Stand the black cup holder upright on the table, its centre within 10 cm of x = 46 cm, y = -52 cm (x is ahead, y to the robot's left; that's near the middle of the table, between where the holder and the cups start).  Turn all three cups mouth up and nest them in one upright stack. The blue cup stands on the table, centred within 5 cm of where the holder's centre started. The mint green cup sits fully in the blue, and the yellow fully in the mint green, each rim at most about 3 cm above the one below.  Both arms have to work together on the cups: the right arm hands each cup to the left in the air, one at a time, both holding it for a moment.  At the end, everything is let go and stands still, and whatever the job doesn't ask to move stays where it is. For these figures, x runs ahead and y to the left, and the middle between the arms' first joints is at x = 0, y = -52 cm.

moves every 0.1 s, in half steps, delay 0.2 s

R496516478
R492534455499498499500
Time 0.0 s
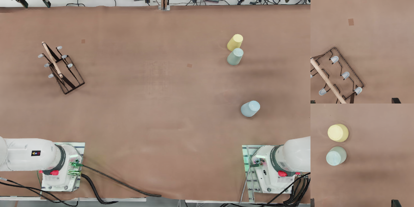C572 R640657406498600496600501499085e640596289 L384650398503600504600497499085e379592276

R488548433497496500500
R483554414499494499500
R481552402499492499500
R485532419501494499500
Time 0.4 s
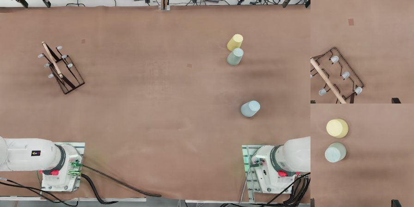C572 R639662404498600494600501500085e640596288 L384650398503600504600497499085e379592276

R486530417501492499500 L496510496500498500460
R487534416501492499500 L491520495500494500460
R487544410501490499500 L487528491500492500460
R489534428501492499500 L487522494500492500473
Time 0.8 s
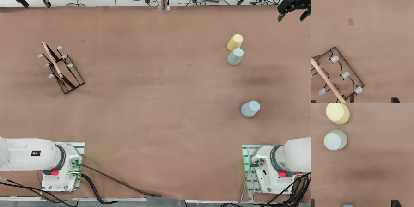C572 R637670392499600491600501502085e640593279 L384651398503600504600497499075e379592276

R489536425501492499500 L481530488500488500488
R488538421501492499500 L477538484501484501500
R486544414501492499500 L472548480503482500500
R488532430501492499500 L475536480503486500500
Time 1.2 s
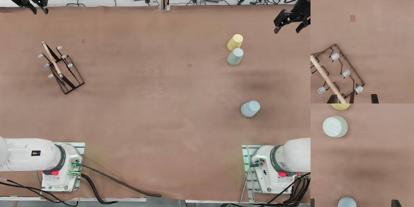C572 R635677383500599489600501505085e639591272 L382655397503600502600497503040e378592276

R489532425501492499500 L475536474503486500500
R489534423501492499500 L473536470503484500500
R487542416501490499500 L472544469504480501500
R488532433503492500500 L477532471504484501500
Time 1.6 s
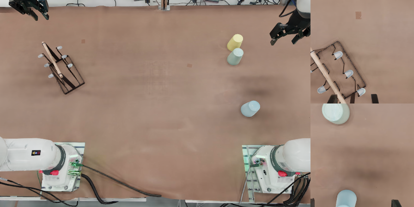C572 R634683374500599486600501507085e639591266 L379663396503600501600497509040e378592275

R487534428503492500500 L476536470501484501500
R488536424503492500500 L473538470501484501500
R485542416503490500500 L470546470501482501500
R488530433503492500500 L473534476504486501500
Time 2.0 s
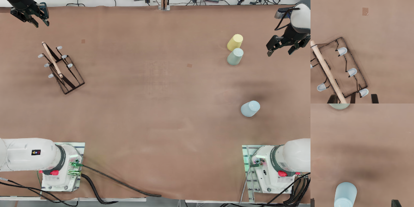C572 R632690366501599484600500509085e639590261 L376669394503600501599497516040e378592273

R485532430503492500500 L475536474504484501500
R485534427503492500500 L473538473503482503500
R483542417503492500500 L472544469503480503500
R487530434504492501500 L476532473503486503500
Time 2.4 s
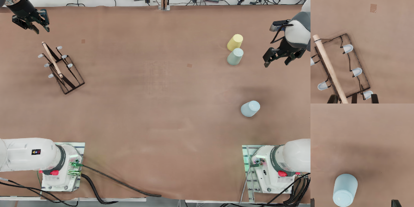C572 R631696356502598482599500512085e639591255 L373676392503600501597497523040e377592272

R485532430504492501500 L473534473503486503500
R484536429503492503500 L473538473503484503500
R481544420503492503500 L470544473503480503500
R483532439503494503500 L475532477503486503500
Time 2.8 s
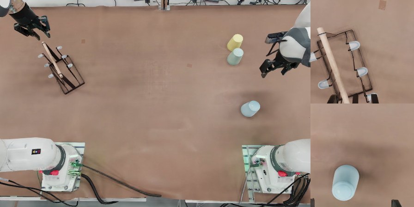C572 R629704346504598479599499516085e639591250 L370684389502600500595498530040e377592272

R483536436504494504500 L475536477503486503500
R481540434504494504500 L476538478503484503500
R480550427503492503500 L475548477503480503500
R483538441503494503500 L478536480503484503500
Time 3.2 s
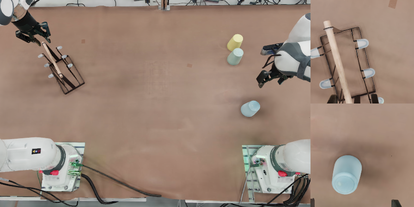C572 R628710338505597477598499518085e639592246 L367691387502600500593498536040e377592272

R483544444503494503500 L479540484502486504500
R483548450504494504500 L480542487502486504500
R484552453504494504500 L481544488502484504500
R484548455503494503500 L481544491502486504500
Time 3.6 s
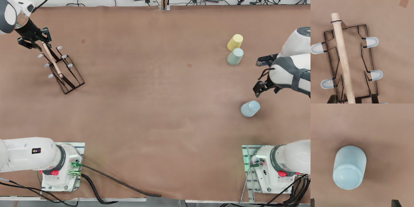C572 R627719329506597476598499521085e639592244 L365698384502600500590498544040e376592272

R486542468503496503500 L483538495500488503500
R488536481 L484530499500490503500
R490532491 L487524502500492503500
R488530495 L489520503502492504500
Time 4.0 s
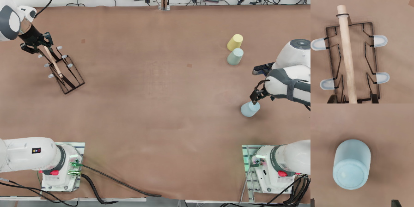C572 R626726324507597476597499523085e639592244 L364704383502600499587498549040e376592273

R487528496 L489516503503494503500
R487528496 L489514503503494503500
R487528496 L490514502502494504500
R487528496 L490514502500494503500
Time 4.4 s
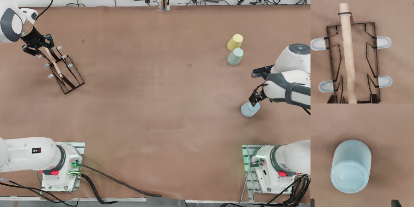C572 R626730323507597477597499524085e639592245 L364707383502600499586499552040e376592274

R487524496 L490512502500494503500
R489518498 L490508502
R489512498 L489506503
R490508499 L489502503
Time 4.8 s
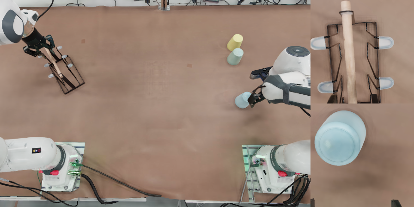C572 R626733323507597477597499524085e639591247 L364709383502600499585499553040e376592275

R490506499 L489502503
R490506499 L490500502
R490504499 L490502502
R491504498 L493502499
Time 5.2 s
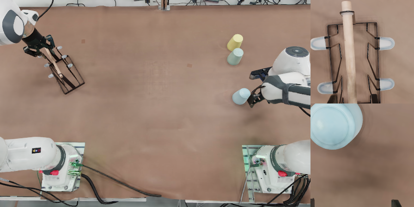C572 R626734323507597477597499524085e638591249 L363709383502600499584499554040e376592275

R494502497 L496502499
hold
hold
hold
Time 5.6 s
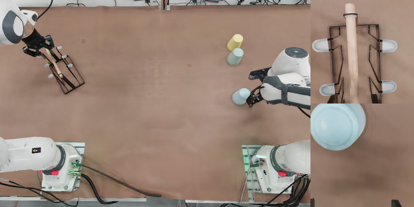C572 R625734322506597477597500524085e638591249 L362710383501600500584499555040e376592275

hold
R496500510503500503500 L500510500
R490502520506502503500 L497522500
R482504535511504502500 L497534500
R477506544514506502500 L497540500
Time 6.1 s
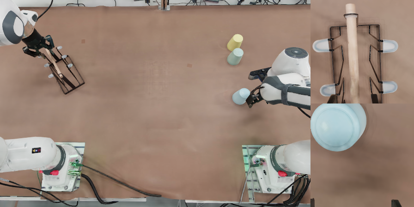C572 R624734323506597477597500524085e638591249 L362710383501600500584500555040e376592275

R469508555519508503500 L497544500
R463508561520510505500 L497542500
R462508566520510505500 L499540501
R462506566519510503500 L499540501
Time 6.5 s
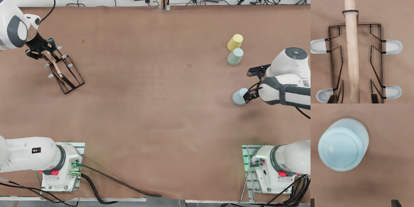C572 R621735330503599486598500521085e638591251 L362716383501600500584500555040e376593278

R467506560516510503500 L499526501
R469504555514508502500 L499516501
R478502539509506502500 L500504500
R484500526
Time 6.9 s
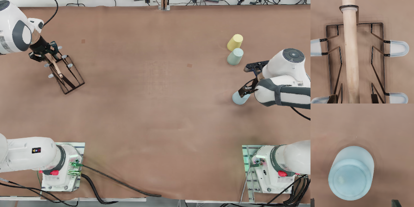C572 R616736338500600497598500518085e637591255 L362721383500600499584500555040e375594281

R491498516
R494494513
R495494512 L500498500501500499460
R495494512 L500498500501500499460
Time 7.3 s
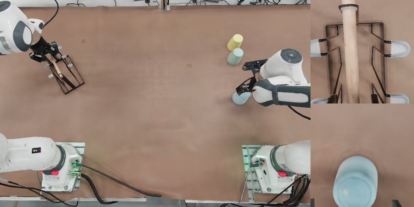C572 R614737340499600500599501517085e636591258 L362722383500600499584500555040e375594282

R496496510 L500498500501500499461
R499498504 L501500499501500499478
L510470498501502499487
L518442498501502499487
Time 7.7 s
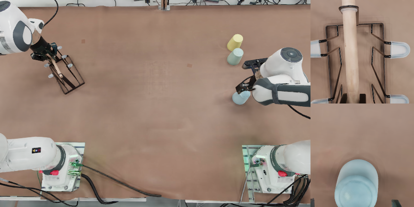C572 R614736342499600501599501516085e636591258 L362722383500600500584500555013e375594281

L518442498501502499487
L547438496501510499490
L572442495501520499490
L595446494500528500490
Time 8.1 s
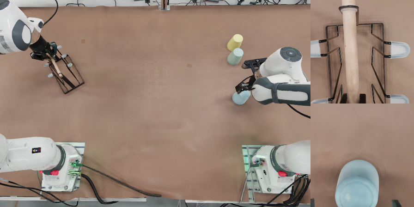C572 R613737342499600500599501515085e636591259 L362720383500600500584500554013e375594281

L582456493500524500490
L586464492500528500490
L584470490500532500490
L593474490500536500490
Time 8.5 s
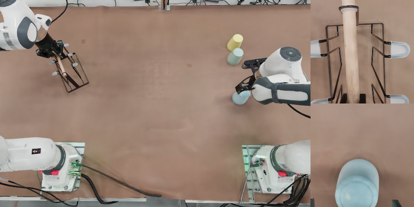C572 R613737342499600500599501515085e636591259 L372716383500600500589500546013e377593277

L575474489500528500490
L579474488500528500490
L582474488499532499490
L593474487499536499490
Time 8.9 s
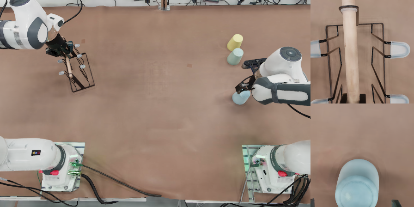C572 R613737342499600500599501515085e636591259 L385715383500600500595500532013e379593277

L575474489500528497490
L580474492501528499490
L585472493501532499490
L596472495500536497490
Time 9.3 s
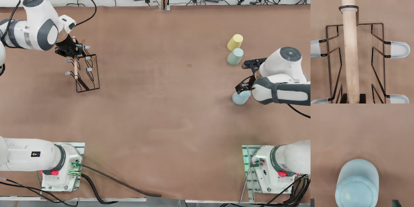C572 R613737342499600500599501515085e636591259 L396715381500600500598500517013e381593276

L579472499500528497490
L584474500500528497490
L588478501499532499490
L599480501499536499490
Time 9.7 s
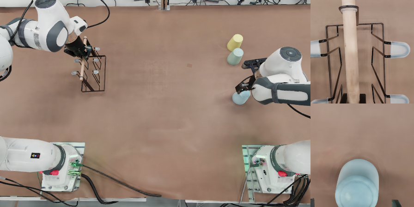C572 R613737342499600500599501515085e636591259 L408714380500600500600500503013e383593276

L582482502499528499490
L585484504499528499490
L587486506497532500490
L598486505497536500490
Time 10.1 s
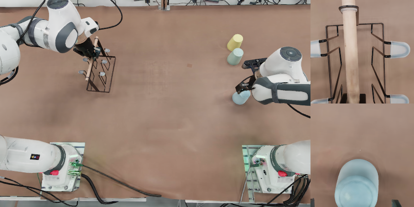C572 R614737342499600500599501515085e636591259 L418713379500600501599500489013e384593276

L582486507497530500490
L585486507497530500490
L587486509497532500490
L595486508499536501490
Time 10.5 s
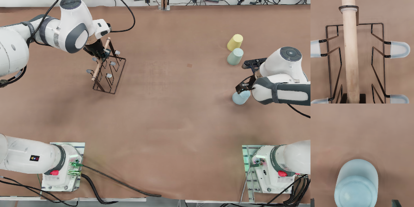C572 R614737342499600500599501515085e636591259 L430713378501600501597499475013e386593278

L578486509499530501490
L582486507497530503490
L585488507497534503490
L595486508500536503490
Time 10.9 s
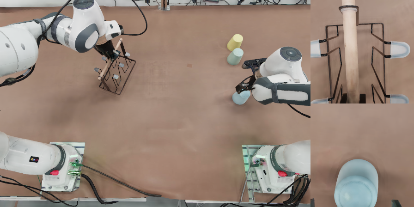C572 R614737342499600500599501515085e636591259 L443713377502600500592498460013e389595282

L581486509499530501490
L585486507499530501490
L588486507499532501490
L597486507500536503490
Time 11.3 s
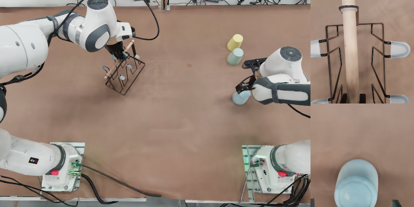C572 R614736342499600500599501515085e636591259 L453713377502600500586499448013e392596286

L580486507500530503490
L585488507497530503490
L588488507497532503490
L598488508499536501490
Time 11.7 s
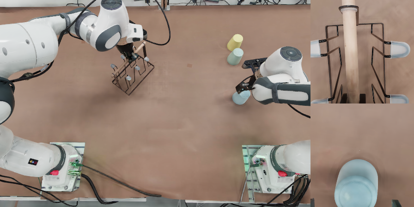C572 R614736342499600500599501515085e636591259 L464713376502600500577499436013e395599290

L582488507499530501490
L587488506499530501490
L589488506500532503490
L599488507500536503490
